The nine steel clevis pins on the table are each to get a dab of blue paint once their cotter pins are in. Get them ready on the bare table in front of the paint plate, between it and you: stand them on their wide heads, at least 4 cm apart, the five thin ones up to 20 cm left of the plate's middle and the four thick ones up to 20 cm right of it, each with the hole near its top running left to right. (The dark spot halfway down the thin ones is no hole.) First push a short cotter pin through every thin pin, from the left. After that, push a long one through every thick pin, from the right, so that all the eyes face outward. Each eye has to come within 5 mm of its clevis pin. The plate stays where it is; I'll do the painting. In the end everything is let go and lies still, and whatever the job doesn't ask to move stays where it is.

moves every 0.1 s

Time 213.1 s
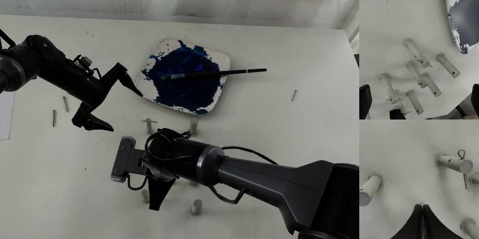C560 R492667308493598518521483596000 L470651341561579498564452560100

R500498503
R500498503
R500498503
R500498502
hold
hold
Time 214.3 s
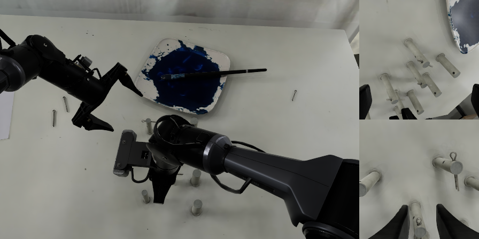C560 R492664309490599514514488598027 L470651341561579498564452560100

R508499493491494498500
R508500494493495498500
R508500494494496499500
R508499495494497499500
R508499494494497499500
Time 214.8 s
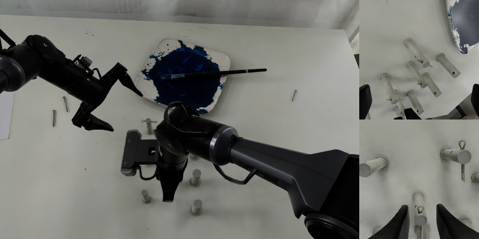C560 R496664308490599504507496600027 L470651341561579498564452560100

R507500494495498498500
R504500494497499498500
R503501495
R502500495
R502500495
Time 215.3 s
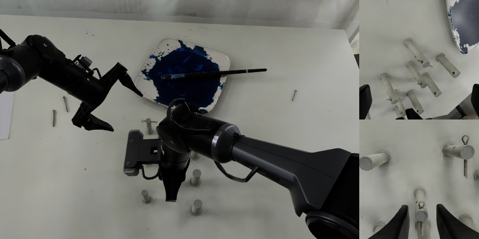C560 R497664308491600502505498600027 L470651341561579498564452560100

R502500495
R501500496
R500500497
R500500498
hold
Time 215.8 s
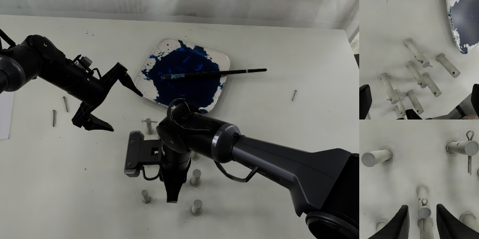C560 R498664307492600501505499600027 L470651341561579498564452560100

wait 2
R500505500
R500509501
R501511501
R500509501
R498510502
R498511502
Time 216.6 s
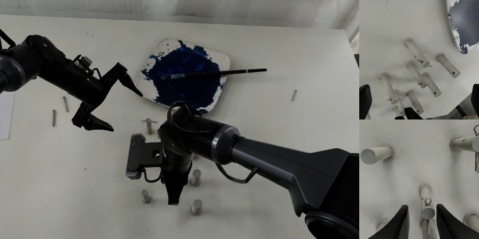C560 R498666306493600500505500600027 L470651341561579498564452560100

R498513502
R499514502
R499511502
R499507502
R498505503
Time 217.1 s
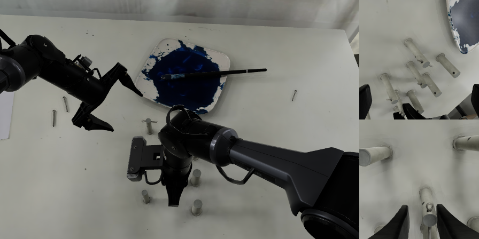C560 R499668306493600500506500600027 L470651341561579498564452560100

R498505503
R498505503500499501479
R498504503500499501479
R499503502500500501490
R500503501500500500494
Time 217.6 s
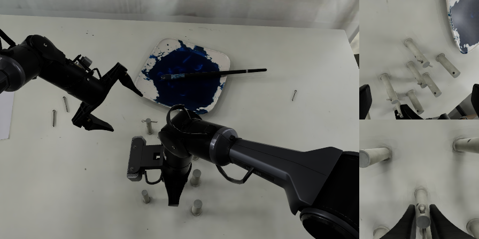C560 R498669306492600500505500600013 L470651341561579498564452560100

R500503502500500500494
R500503501500500500494
R500502501
R500502501
R500502501
R500502500
R500502501
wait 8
R498499499500499500490
R495497499500498500490
R492497499500497500490
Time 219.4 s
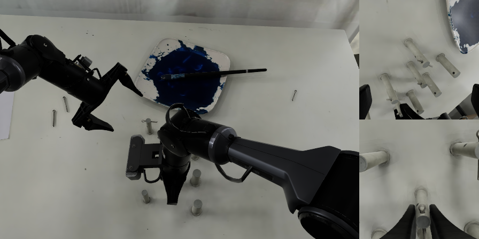C560 R497669307491600500504500600013 L470651341561579498564452560100

R491498498500496499490
R491498497500496499490
R494498495499496499490
R496501494499496499490
R497503493499496498490
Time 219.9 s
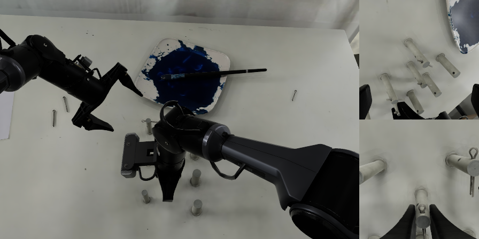C560 R494669309490600501502499600013 L470651341561579498564452560100

R498503493499497498490
R498502493
R500503492
R500503492
R500503492499498498516
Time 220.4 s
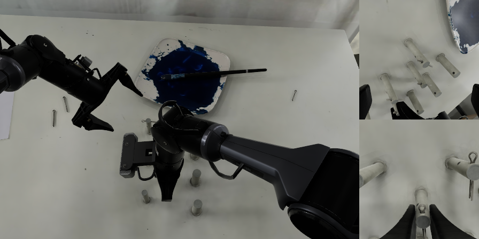C560 R494669309490600501501499600014 L470651341561579498564452560100

R500503492499498498516
R501502493499499498511
R500493498
R500491501
R500491502
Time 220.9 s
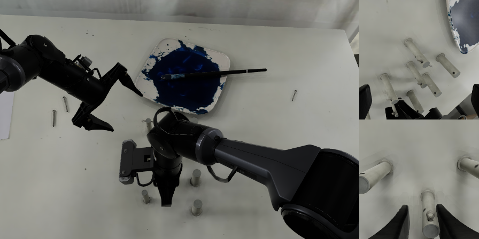C560 R494671307493600499499501600027 L470651341561579498564452560100

R499492502
R500495501
R500497501
hold
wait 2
R502487504
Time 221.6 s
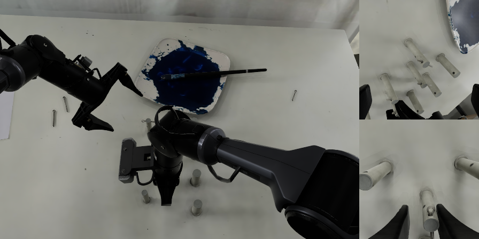C560 R493669307492600500500500600027 L470651341561579498564452560100

R504476508500502501500
R512469513501507502500 L500498486
R520469519501512502500 L501495472499501500500
R520477517501512501500 L501495472
R524485519500515500500 L502498469500503501500
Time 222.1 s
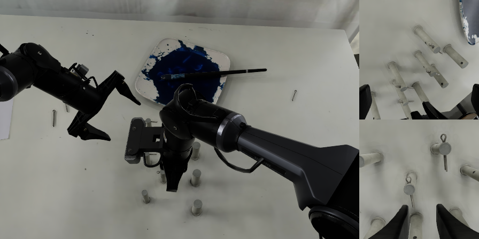C560 R498658312490599502510499599027 L470650333561579497564453561100

R527490521500518500500 L503501465500503501500
R523495518500515500500 L503502471500503501500
R526497518499516500496 L503506470498503501500
R529500518499518499500 L503509466497504501500
R525501515499516499500 L503508472498503501500
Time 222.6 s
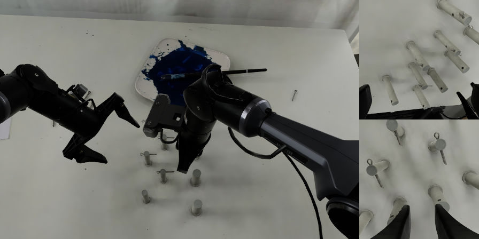C560 R508655320490599505533498594024 L470651319559580492567457560100

R527501517499518499500 L503505484
R531501520498519499500 L502502495
R536501524498523499500 L502500499
R538502525499524499500 L502500500
R537502526499524500500 L502500500
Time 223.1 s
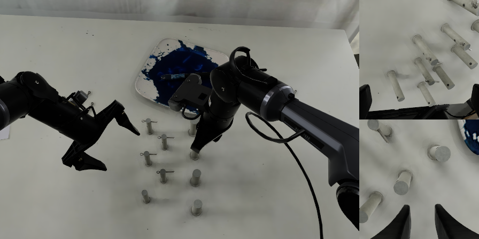C560 R521654329493600507559499581024 L470652317559581492568457560100

R537502526499524500500 L502500500
R537503527500524500500
R536504527500525500500
R536506528499525500500
R537507528499524500500
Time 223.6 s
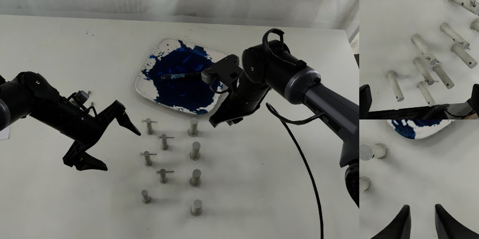C560 R535654340495599509583499556024 L470652316559581492568456559100

R525507519499516500500
R525508518499516499500
R529509521499518499500
R523508517499515500500
R528508519499516500500
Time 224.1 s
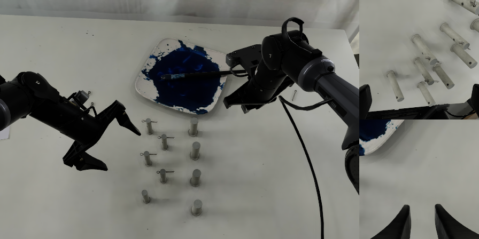C560 R546656348497599510594499535024 L470652316559581492568456559100

R530509521499518500500
R524509517499515500500
R527510519499516500500
R530511521500518500500
R526510518500515500500
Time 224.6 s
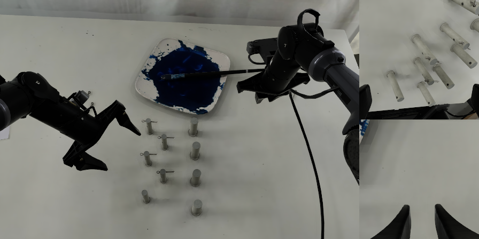C560 R556658355499599511599499513024 L470652316559581492568456559100

R529511519500516500500
R531513522500517500500
R527512519500515500500
R529513520500516500500
R531514522500517500500
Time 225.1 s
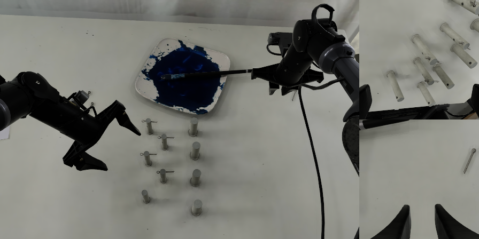C560 R566661363501599512600499494024 L470652316559581492568456559100

R528513519500516500500
R531516519500516501500
R530518519501516501500
R530519519501515501500
R521515513500511500500
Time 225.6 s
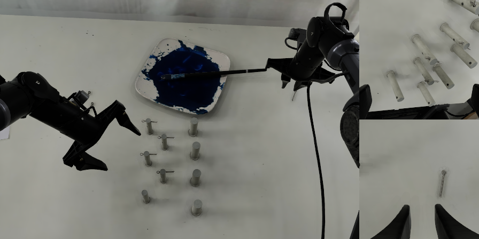C560 R578666371503599513595501470024 L470652316559581492568456559100

R517515510500508500500
R514515508499506500500
R514516507499505500500
R513516505499505500500
R512514504499504500500
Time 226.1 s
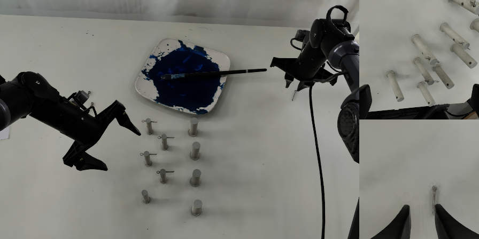C560 R582671374504599512593501463024 L470652316559581492568456559100

R511512504499504500500
R510511504499504500500
R510510504499504500500
R509511503499503500500
R508510502
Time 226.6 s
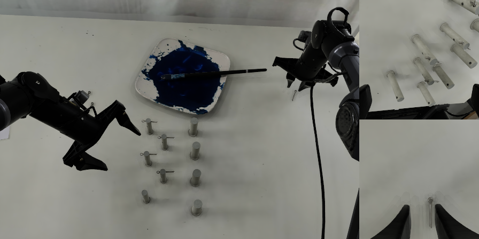C560 R585674376505599512591501459024 L470652316559581492568456559100

R507508501
R506506500
R505505500
R504504499
R504505499
R504505499
R504504499
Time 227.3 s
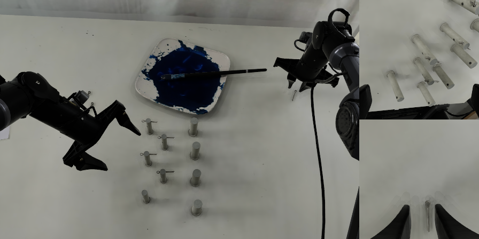C560 R586675376505599512591501458024 L470652317559581492568456559100

R502503499
R501502499
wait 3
R501504499499501501500
R502508499
R503509500
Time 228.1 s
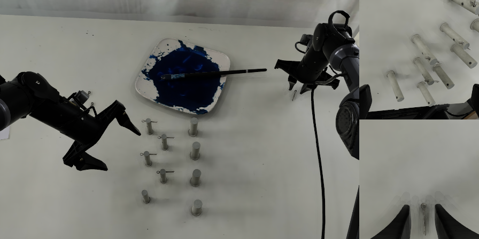C560 R587677376505599510591500457024 L470652317559581492568456559100

R502508500
R500508501
R499509502500500501500
R499509502
R499506503
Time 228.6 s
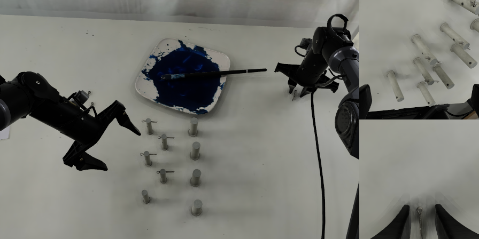C560 R587679375505600508590499457024 L470652317559581492568456559100

R499504503
R499504503
R499504503
R499504503
R499504503
R499504503501500501495
R499504501501500501495
R499503500500500501495
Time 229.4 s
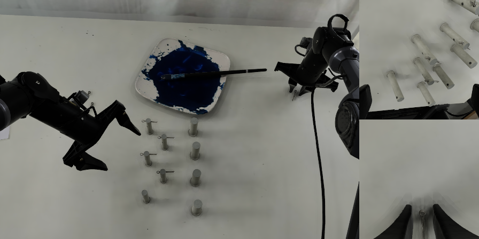C560 R587679376504599510590501457019 L470652317559581492568456559100

R500503499499500500495
R500503498499500500495
R500503498499500500495
R500503498499500500495
R500503497499500500495
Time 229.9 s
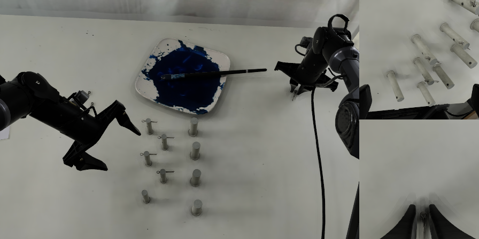C560 R587679377504599511590501457011 L470652317559581492568456559100

R500503497498500500495
R500502497498500500495
R500502497498500500495
R500502497498500500495
R500502498
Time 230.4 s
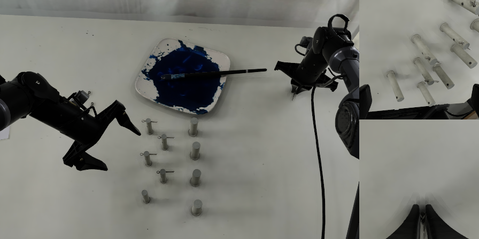C560 R587679377504599511590502457005 L470652317559581492568456559100

R500502498
R500502498499500500507
R500502498
R500502498
R500502498
R500502498
R500502498
R500502499
R500502499
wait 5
R496479492500499499500
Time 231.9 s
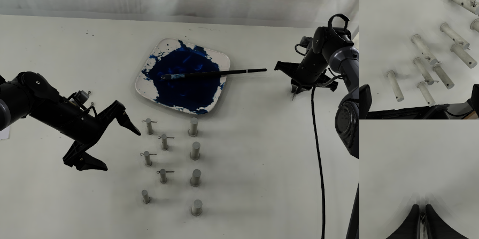C560 R587679377504599511590501457005 L470652317559581492568456559100

R493456486501498498500
R481444475502494496500
R471431473505490494500
R463437478508487493500
R462448482508486494500
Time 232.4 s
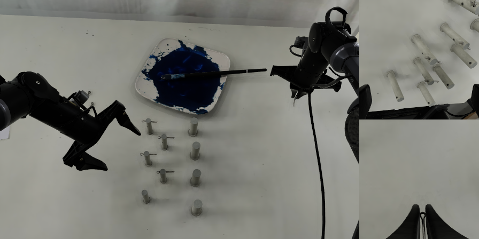C560 R579666363509599506594494467005 L470652317559581492568456559100

R465458482507486494500
R475465490507490496500
R475466490508489496500
R471467488508487496500
R467466485508485495500
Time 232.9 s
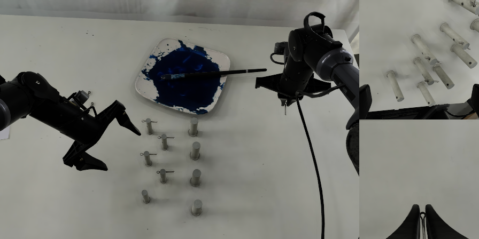C560 R568660353515599506598486484005 L470652317559581492568456559100

R462466485509483495500
R461467484510483495500
R465469486510484496500
R464471487511483497500
R463471487511482498500
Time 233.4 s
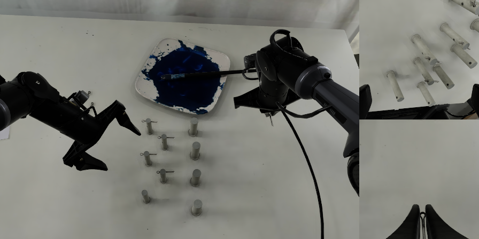C560 R555655343521597511597478507005 L470652317559580492568456559100

R466473490511484499500
R464473490511483499500
R462474488511482499500
R466475491510484500500
R465476489511483501500
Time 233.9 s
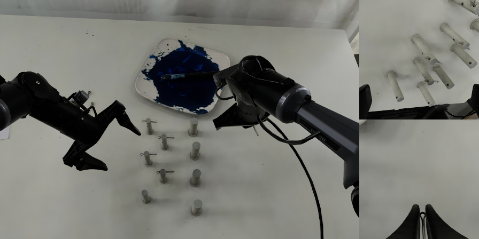C560 R543652335524595520591471529005 L470652317559580492568456559100

R462476487511482501500
R467477490510484502500
R464477489510483502500
R461477487511481502500
R466477490510484502500
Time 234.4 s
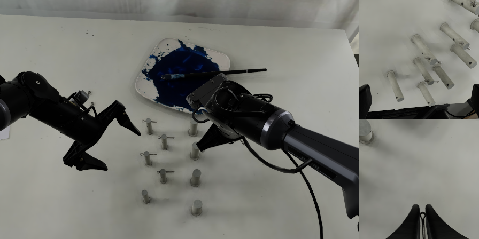C560 R532651327523593530580464548005 L470652317559580492568456559100

R463478488510483503500
R460478486510482503500
R465479488510484504500
R462480487510483504500
R459480485510482504500
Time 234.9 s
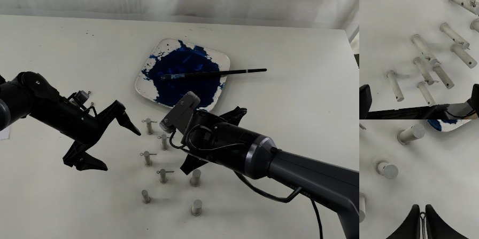C560 R521650320520590540565458563005 L470652317559580492568456559100

R463480487509484505500
R461481485508484505500
R458482483508482505500
R461483484508484505500
R459485483508483505500
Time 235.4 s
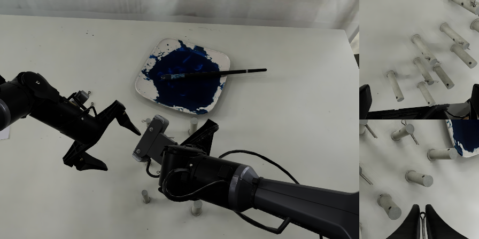C560 R508649313513586549549452573005 L470652317559580492568456559100

R456486482508482505500
R458485483507484505500
R455486482507484505500
R452485481508483506500
R452485480508483506500
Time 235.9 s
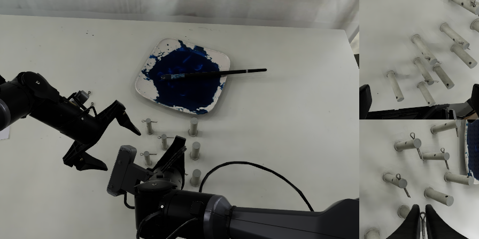C560 R496651305505583556529445578005 L470652317559580492568456559100

R451486479507483507500
R450487479507484507500
R448488478507484507500
R459486484505488507500
R460490484505489507500
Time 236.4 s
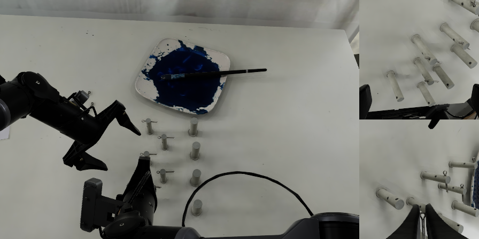C560 R482654298496579562512439578005 L470652317559580492568456559100

R457494484505488506500
R452498481506487505500
R459493484504489506500
R465498488503492506500
R469501493502494505500
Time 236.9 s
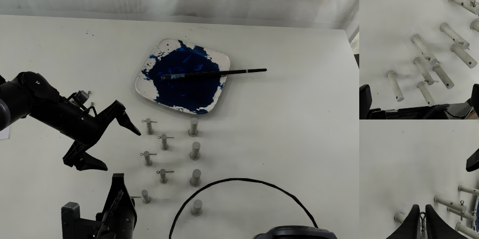C560 R471662293492576565499435576005 L470652317559580492568456559100

R471504494502495504500
R473501494502495505500
R474497494501495506500
R476491495501496507500
R482485497500497508500
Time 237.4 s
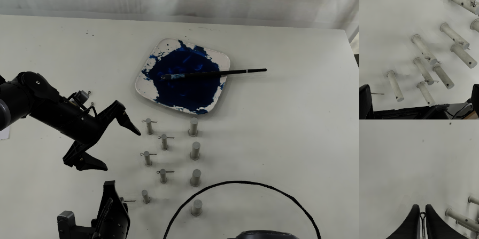C560 R468670293494575566493434575005 L470652317559580492568456559100

R486481499500497508500
R489480501500498508500
R490479501500498508500
R491478501500498509500
R493477502500499509500
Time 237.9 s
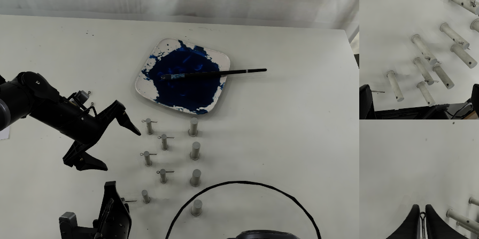C560 R469671293493575566492434574005 L470652317559580492568456559100

R494477502500499509500
R492477501500499509500
R489477500500499509500
R487477500500499509500
R487478499499499509500
R487478499499499509500
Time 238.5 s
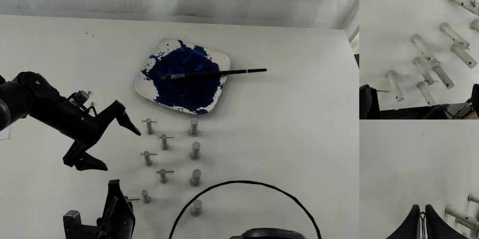C560 R470670294492575566492434574005 L470652317559580492568456559100

R487478499500499509500
R489482499500499507500
R492488500500499505500
R494493499
R496497499
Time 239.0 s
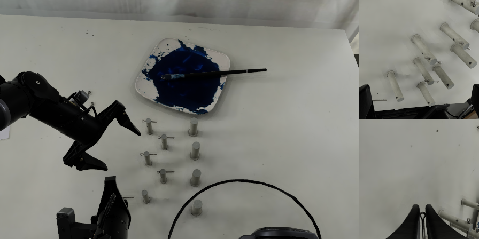C560 R467665294487574566496433574005 L470652317559580492568456559100

R498499500
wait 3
R501500503
R502499506
R502499508
R505500506
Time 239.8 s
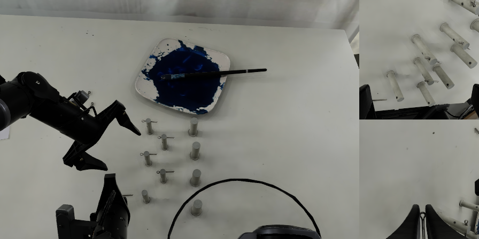C560 R467665295486574566497433574005 L470652317559580492568456559100

R507501504
R509501502
R510502501
R508503501
R506503501
